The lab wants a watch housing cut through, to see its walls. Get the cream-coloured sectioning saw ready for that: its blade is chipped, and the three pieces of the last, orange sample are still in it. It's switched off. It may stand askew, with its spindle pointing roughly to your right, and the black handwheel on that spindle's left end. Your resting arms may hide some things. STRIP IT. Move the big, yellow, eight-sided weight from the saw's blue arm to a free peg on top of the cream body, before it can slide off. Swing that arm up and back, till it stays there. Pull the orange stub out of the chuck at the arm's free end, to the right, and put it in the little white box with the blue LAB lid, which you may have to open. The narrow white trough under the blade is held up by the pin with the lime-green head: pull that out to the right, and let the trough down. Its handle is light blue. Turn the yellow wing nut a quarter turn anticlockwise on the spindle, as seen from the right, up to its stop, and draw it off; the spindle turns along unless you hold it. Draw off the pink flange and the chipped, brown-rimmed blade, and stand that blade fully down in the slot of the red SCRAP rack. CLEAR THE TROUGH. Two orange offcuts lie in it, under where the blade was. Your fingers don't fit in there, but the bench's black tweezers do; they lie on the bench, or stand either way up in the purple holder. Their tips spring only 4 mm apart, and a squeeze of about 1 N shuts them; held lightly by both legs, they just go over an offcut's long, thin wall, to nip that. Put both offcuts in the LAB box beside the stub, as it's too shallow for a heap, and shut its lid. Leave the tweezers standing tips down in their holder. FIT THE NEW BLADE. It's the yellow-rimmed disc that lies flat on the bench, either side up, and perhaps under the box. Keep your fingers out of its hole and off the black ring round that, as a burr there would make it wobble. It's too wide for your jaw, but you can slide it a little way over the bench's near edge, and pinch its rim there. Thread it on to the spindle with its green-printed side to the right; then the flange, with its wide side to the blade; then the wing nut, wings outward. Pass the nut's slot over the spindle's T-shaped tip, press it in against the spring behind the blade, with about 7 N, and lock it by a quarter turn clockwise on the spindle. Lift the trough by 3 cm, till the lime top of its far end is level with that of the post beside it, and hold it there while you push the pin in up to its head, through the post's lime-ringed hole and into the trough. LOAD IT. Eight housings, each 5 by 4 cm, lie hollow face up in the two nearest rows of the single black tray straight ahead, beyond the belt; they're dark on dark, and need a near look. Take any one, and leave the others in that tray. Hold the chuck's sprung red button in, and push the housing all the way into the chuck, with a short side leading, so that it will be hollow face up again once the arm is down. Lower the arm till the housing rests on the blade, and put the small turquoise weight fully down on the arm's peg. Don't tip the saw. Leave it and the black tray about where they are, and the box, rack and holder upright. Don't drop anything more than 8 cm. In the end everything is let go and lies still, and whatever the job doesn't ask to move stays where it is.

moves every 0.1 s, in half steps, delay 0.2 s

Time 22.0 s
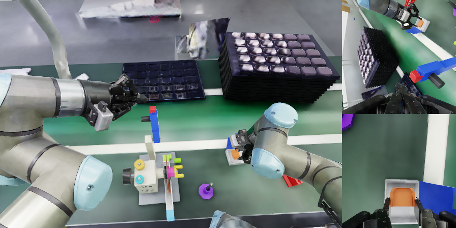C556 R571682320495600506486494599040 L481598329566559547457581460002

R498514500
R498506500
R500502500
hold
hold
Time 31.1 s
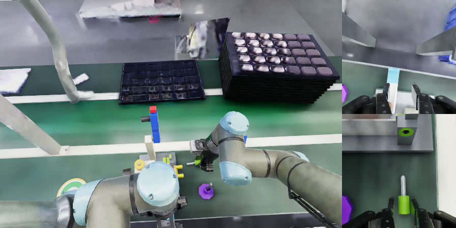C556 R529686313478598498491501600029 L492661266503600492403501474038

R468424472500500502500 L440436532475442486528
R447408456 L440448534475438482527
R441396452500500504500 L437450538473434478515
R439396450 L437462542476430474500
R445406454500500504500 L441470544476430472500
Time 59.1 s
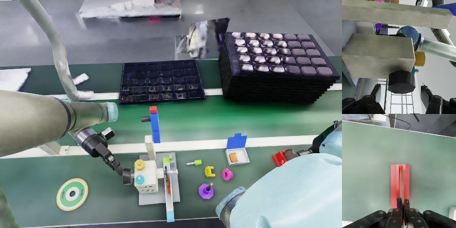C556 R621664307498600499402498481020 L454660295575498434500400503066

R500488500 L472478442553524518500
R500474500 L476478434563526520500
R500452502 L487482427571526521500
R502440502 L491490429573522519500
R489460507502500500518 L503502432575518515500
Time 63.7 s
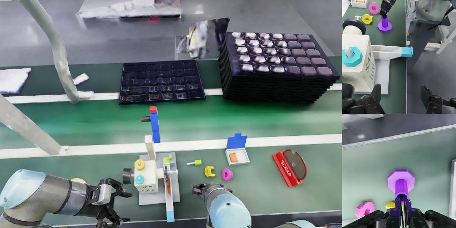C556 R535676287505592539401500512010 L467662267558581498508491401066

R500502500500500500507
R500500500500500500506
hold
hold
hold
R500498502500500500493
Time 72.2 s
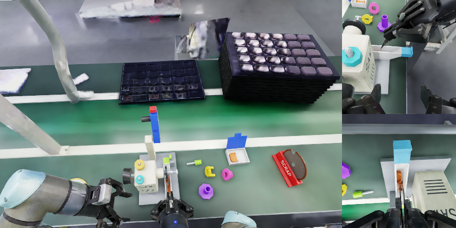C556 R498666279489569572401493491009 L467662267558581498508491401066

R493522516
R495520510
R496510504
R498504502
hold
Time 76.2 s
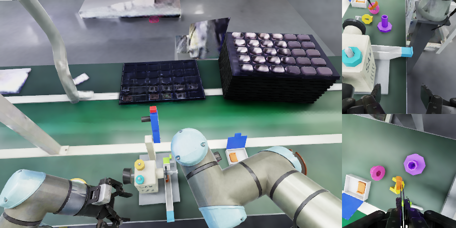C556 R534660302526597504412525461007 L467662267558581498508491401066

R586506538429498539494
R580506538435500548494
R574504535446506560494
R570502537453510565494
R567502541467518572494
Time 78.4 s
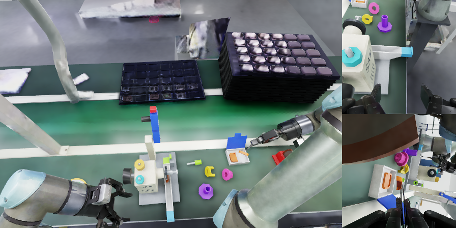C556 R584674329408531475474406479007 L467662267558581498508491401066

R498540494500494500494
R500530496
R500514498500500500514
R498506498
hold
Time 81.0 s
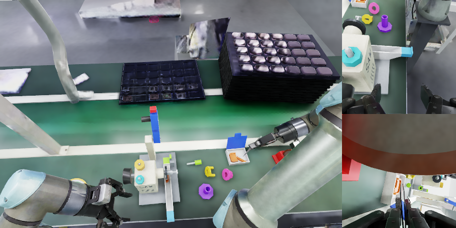C556 R586678328409531472475406478008 L467662267558581498508491401066

R472450494517494479500
R437454484531490464500
R421454479537486454500
R400454469544486445500
R392456465548486441500
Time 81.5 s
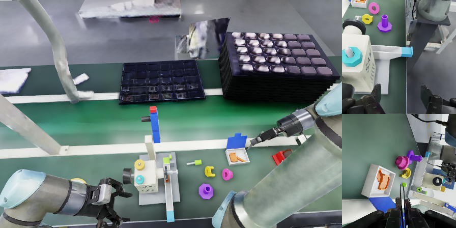C556 R578666326419552474460417462008 L467662267558581498508491401066

R387464454550490439500
R387472448552494439500
R394482443548498445500
R398486441545500451500
R406490439541506461500
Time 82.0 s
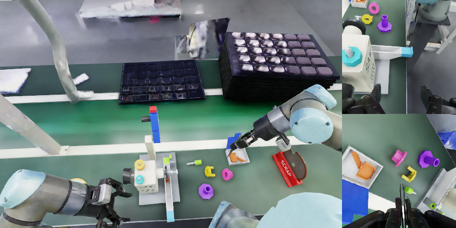C556 R553659316454588497434463434008 L467662267558581498508491401066

R406490437543512465500
R408492436540518473500
R408494434540522479500
R410496432539528487500
R411496430539530493500
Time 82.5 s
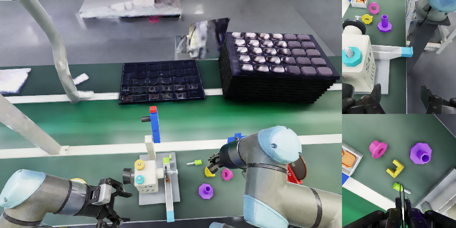C556 R532657302480594529423503436008 L467662267558581498508491401066

R411498430540536503500
R411502428539538511500
R413508428543542523500
R413510428544542531500
R426512439540540535500
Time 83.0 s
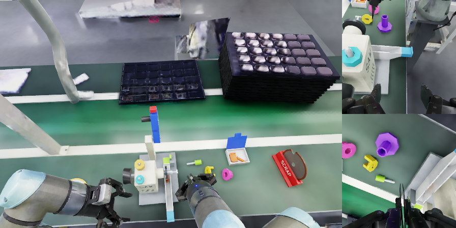C556 R512656286490579561408517464008 L467662267558581498508491401066

R436512445536534535500
R456508465524524524500
R470506474517516517500
R489500491508508507500
R496502496
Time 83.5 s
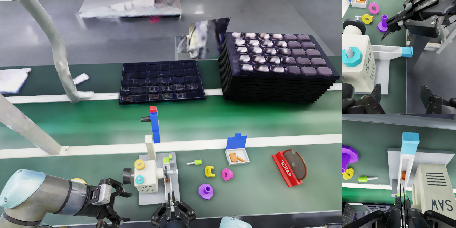C556 R499659275492559581401501490008 L467662267558581498508491401066

hold
hold
hold
hold
R497506510
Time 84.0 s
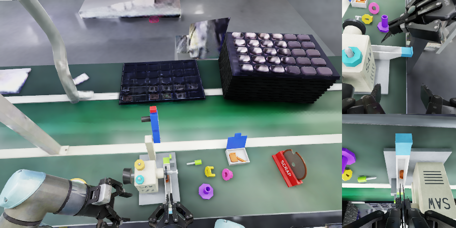C556 R498659275493558581400500491008 L467662267558581498508491401066

R495514518502498496500
R494526532502498494500
R493534540505498490500
R495534544502500494500
R495532542
R497526538
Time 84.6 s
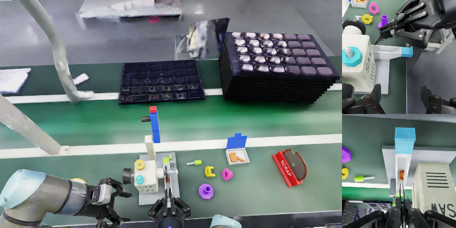C556 R497664282494556582401505490008 L467662267558581498508491401066

R498526536
R500522530
R500520526
R503518516
R501516510
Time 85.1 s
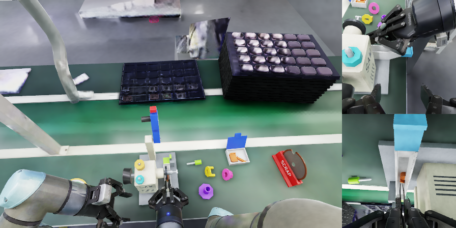C556 R497669289494556582401505490008 L467662267558581498508491401066

R502510502
R500504500
hold
hold
hold
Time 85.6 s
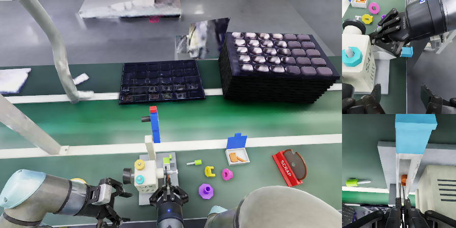C556 R497671290494556582401505490008 L467662267558581498508491401066

hold
R502500500
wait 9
R500502500
R500504500
R500506500
R500508500
R500508500
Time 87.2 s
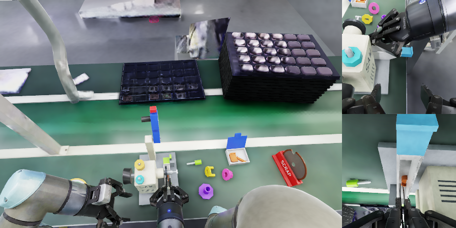C556 R497672290494556582401505490008 L467662267558581498508491401066

R500508500
hold
hold
hold
hold
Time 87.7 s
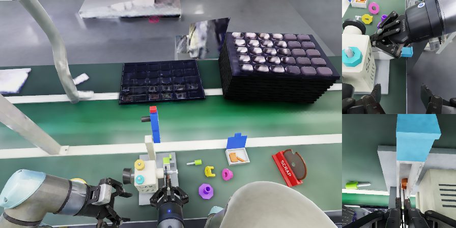C556 R497673290494556582401505490008 L467662267558581498508491401066

R500500500502500498492
R500498500502500498492
R500498500500500500493
R500500500500500500494
R500492500500500500494
R500484500500500500494
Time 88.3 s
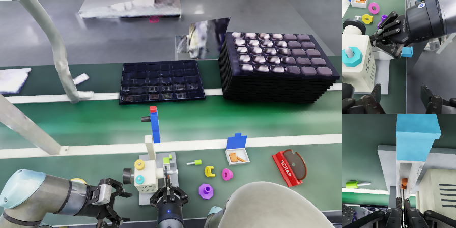C556 R497673290494556582401505490007 L467662267558581498508491401066

R498472494
R497470486
R498464468
R501462456
R504458448
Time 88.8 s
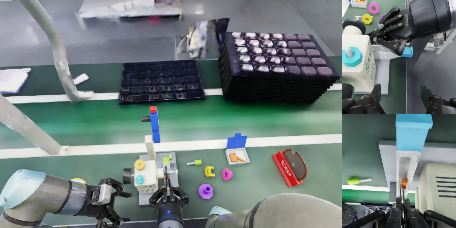C556 R497667287494556582401505490007 L467662267558581498508491401066

R506458448500500498494
R520464475491500487494
R532472502483500479494
R554474536470500464494
R567474547463500453494
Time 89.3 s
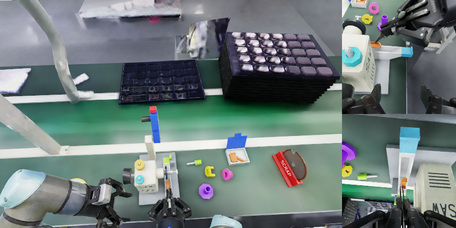C556 R500660281498561580401511489007 L467662267558581498508491401066

R586476558449498448494
R596486559441498448494
R604498557433496457494
R605508553428496463494
R609516544423496477494
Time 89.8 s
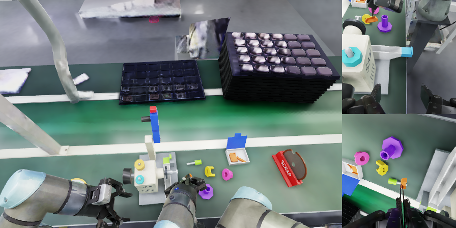C556 R519656292525582551412541477007 L467662267558581498508491401066

R608518537421496485494
R606518527420498501494
R603514523419500510494
R595510517424502527494
R589508514427504537494
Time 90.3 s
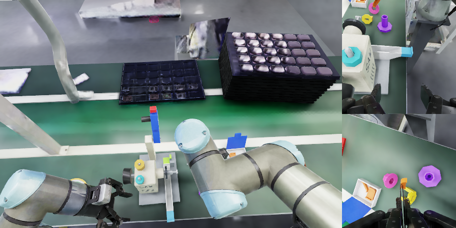C556 R543660300531595496416526452007 L467662267558581498508491401066

R579504515436510550494
R573502519442514556494
R564498526455518565494
R558498530463520570494
R557496542477526575494
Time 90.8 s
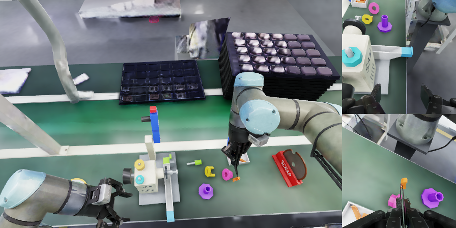C556 R560661304494586449414469459007 L467662267558581498508491401066

R557498548485530575494
R560504558499538574494
R560512562505540571494
R565528571516544565494
R569540577520546563494
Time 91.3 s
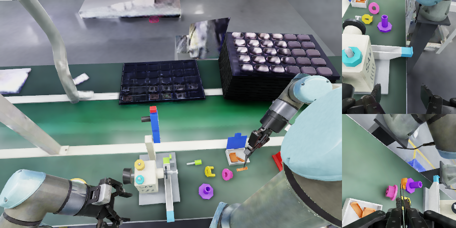C556 R574662316437560451440422482007 L467662267558581498508491401066

R563546570523546552494
R558544564521542546494
R539532543516530529494
R528522530511520521494
R509508513505508508494
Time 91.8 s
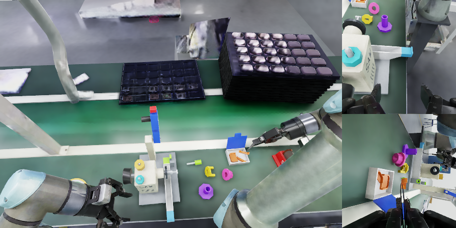C556 R587671331407534485469407483006 L467662267558581498508491401066

R506504506
hold
hold
hold
hold
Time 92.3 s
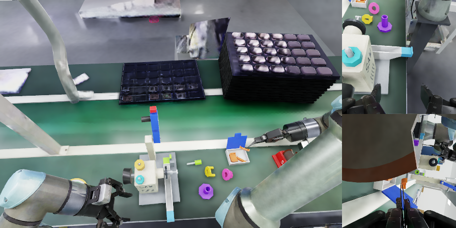C556 R588672332405531489472406482006 L467662267558581498508491401066

R500508500
R500518500
R500534500
R498544500
R498540500
R498530500
R500514500498498500514
R500508500
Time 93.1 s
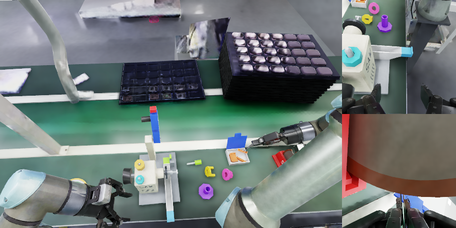C556 R588680332406531489472406482006 L467662267558581498508491401066

hold
R498500500500500500491
R498500500500500500488
R498500500500500500489
hold
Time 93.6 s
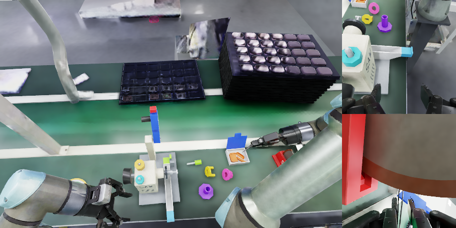C556 R588681332406530488472406482008 L467662267558581498508491401066

hold
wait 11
R500500500500500500492
R500500500500500500492
R500500500500500500493
R500500500500500500495
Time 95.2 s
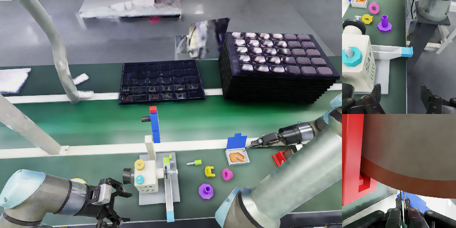C556 R588681332406531488472406482006 L467662267558581498508491401066

R500500500500500500495
R500500500500500500495
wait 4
R508492501
R514484503
R520460501
R518444501
R501434490508496495495
R483436481515492491495
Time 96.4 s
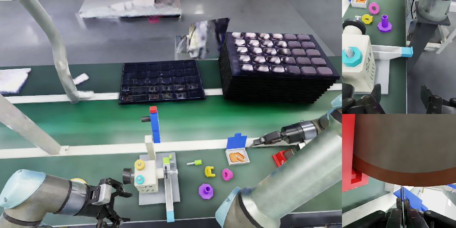C556 R591675333406531488472406482006 L467662267558581498508491401066

R453434459525484482495
R437432448532478478495
R413444428542470469495
R403458419550464465495
R390480410555462460495
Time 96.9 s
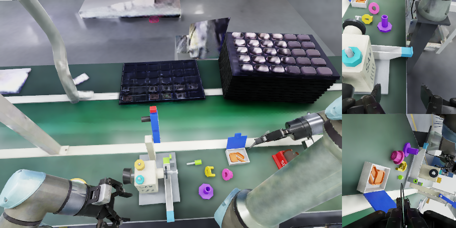C556 R581661324413546483463416460006 L467662267558581498508491401066

R390492412555462460495
R388502410555462460495
R390504410555460462495
R390504410557460462495
R392502414555462462495
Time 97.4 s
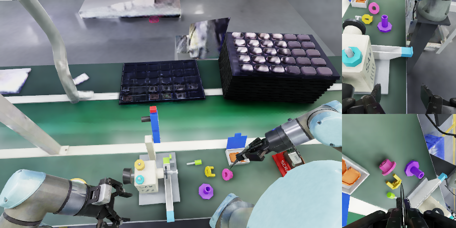C556 R555658303437577487461455420006 L467662267558581498508491401066

R405500425548468465495
R416500434542472469495
R445500456527480480495
R462502469519486485495
R487500489506494494495
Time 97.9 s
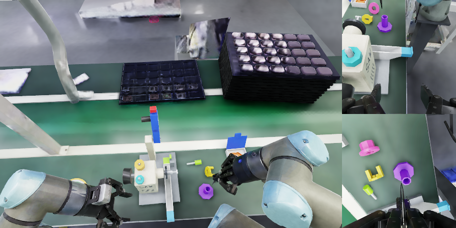C556 R534659287461592506478497403006 L467662267558581498508491401066

R492502493
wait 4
R502510500
R504518498
R504536498
R504546498
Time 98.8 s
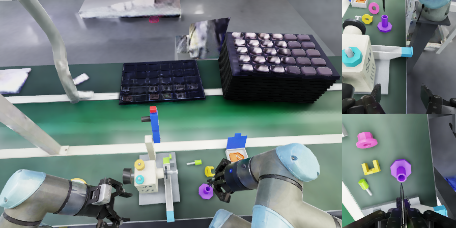C556 R533660286462592507480499402006 L467662267558581498508491401066

R500554500
R500556500
R498546500
R498538500
R498518500
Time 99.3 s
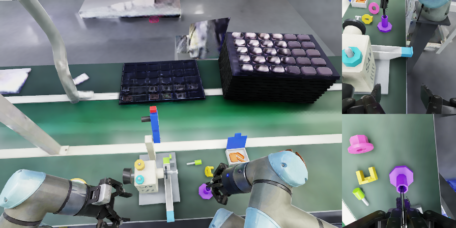C556 R533672285462592507480500402006 L467662267558581498508491401066

R500510500
hold
hold
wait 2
R500500500500500500521
R500500500500500500521
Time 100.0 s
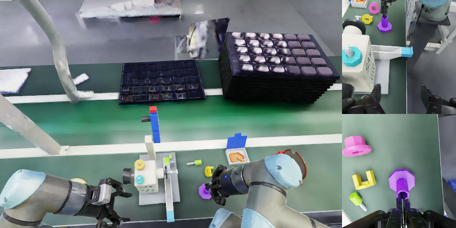C556 R533674286462592507480500402006 L467662267558581498508491401066

R500500500500500500521
R500500500500500500509
R500488502
R500476504
R499446510
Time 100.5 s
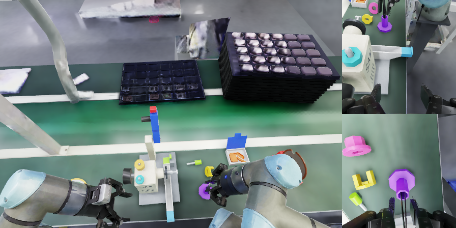C556 R533673285462592507480499402027 L467662267558581498508491401066

R499426514
R506418524502498498500
R512428531502498496500
R531460548503494490522
R544486561505490486522
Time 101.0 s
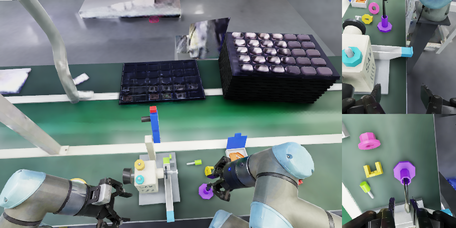C556 R534659289463593508480500402027 L467662267558581498508491401066

R566506587505486480520
R575508599508482476508
R587510612508482472500
R588510614510480473500
R588510618510480473500
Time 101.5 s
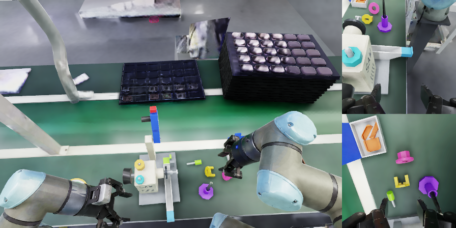C556 R548659308476597509492507401049 L467662267558581498508491401066

R586510616508480472500
R573508599508482476500
R563506582505486480500
R544502559505490486500
R533502546503494490500
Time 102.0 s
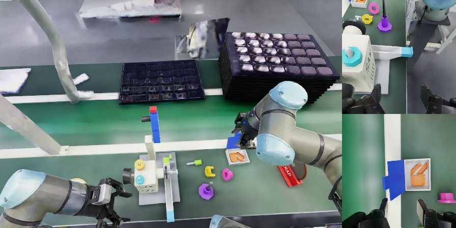C556 R567661333495599513508513401049 L467662267558581498508491401066

R516500523502496496500
R507500511
hold
hold
hold
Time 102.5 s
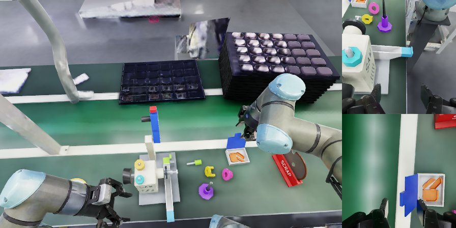C556 R570662337497599513511514402049 L467662267558581498508491401066

R500510502
R500522504
R500546506
R497558508
R501552492
R502536476502500500500
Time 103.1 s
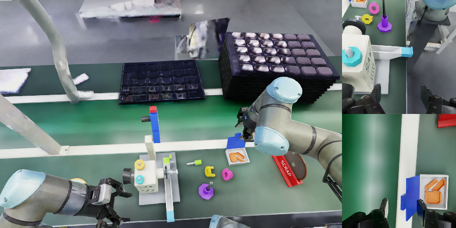C556 R570668338498599514511514402049 L467662267558581498508491401066

R505520450504500500500
R506514436508500501500
R509516426508500501500
R509522426508500501500
R508534434506500500500
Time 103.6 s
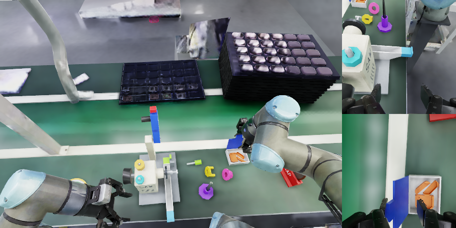C556 R571674327497598517511518402049 L467662267558581498508491401066

R508542442508500501500
R505548458506500500500
R504544468506500500500
R502530478
R501520480
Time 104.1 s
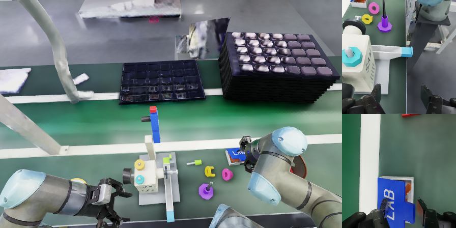C556 R573683316497597522511523403049 L467662267558581498508491401066

R501508490
R502504496
hold
hold
hold
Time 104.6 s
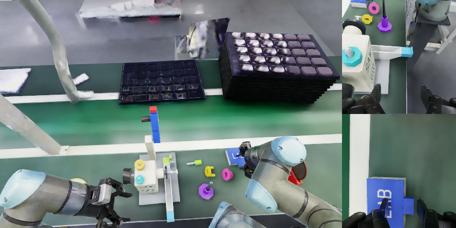C556 R573685313497597523511523403049 L467662267558581498508491401066

hold
R500492500 L488506503502502504500
R500484500 L476512506501504508500
R500466500 L443526518503510520500
R500454502 L420536527502514528500
R500456502 L387550538503520538500
R500468502 L371558541505524542500
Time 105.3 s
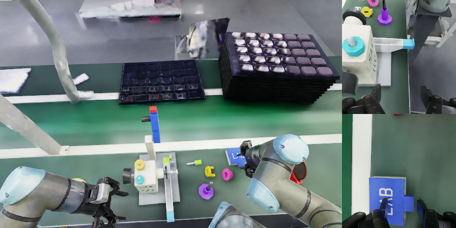C556 R573679313497597523511523403049 L456667270547588495503493400066

R500486500 L359560544505526542500
R500492500 L357558546505526542500
L354550548503522538522
L354544550504520536521
L369534545504516528520
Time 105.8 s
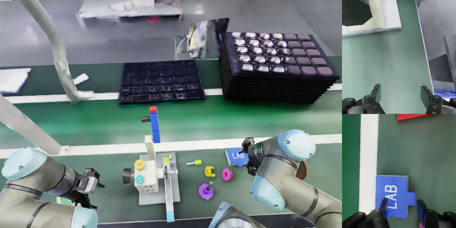C556 R573676313497597523511523403049 L428679279518598493487495401067

L385528540504514524508
L420518527503510516500
L445512518501506512500
L477504508
L490500505
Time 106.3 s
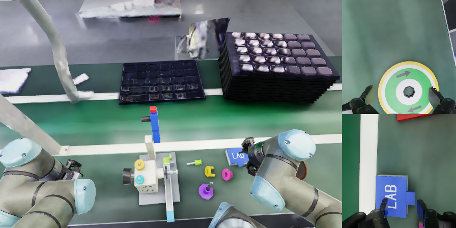C556 R573676313497597523511523403049 L405684287500600494478494403087

hold
hold
L498512502
L498526502
L498540500
L498544498500498500500
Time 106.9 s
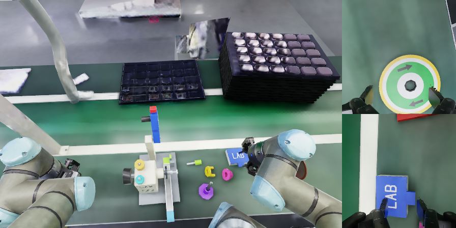C556 R573676313497597523511523403049 L403686288499600495478494403087

L498534496
L498524494
L497510482
L494506474
L493500461
